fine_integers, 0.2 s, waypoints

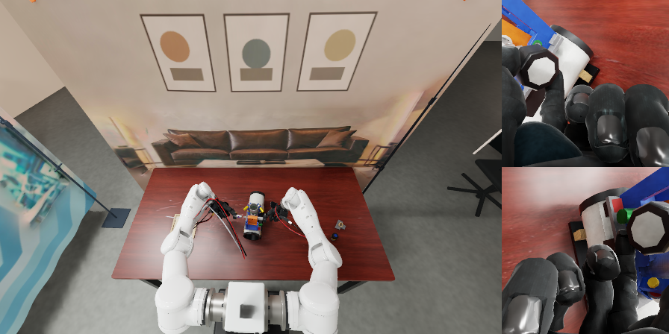R 451 -71 172, -57 82 -2, -5 -1 100, 33, tips -56 -131 168, -27 -169 162, -30 -151 102, -14 -149 95, -2 -130 70. L 469 102 168, -44 -90 1, 1 -2 -100, 33, tips -28 134 201, -12 167 191, -1 133 118, 2 131 100, 14 126 83. Camera -71 -30 1282, 63 4 -77, 4 -100 -2
45129,-7085,17203,6358,-18985,-18833,3257,-5590,-13072,16786,-2681,-16947,16210,-3021,-15070,10180,-1382,-14913,9514,-247,-13008,6977,46879,10246,16752,-4769,-19580,19886,3320,-2824,13427,20149,-1219,16727,19144,-89,13310,11777,228,13132,9971,1422,12590,8320

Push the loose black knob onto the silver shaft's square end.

45115,-7078,17181,6362,-18981,-18813,2508,-5605,-13115,16777,-2732,-17026,16253,-3022,-15070,10178,-1383,-14913,9513,-259,-13006,6954,47007,10075,17076,-4809,-19526,19977,2525,-2841,13424,20149,-1226,16738,19149,-90,13310,11776,218,13135,9958,1434,12584,8336
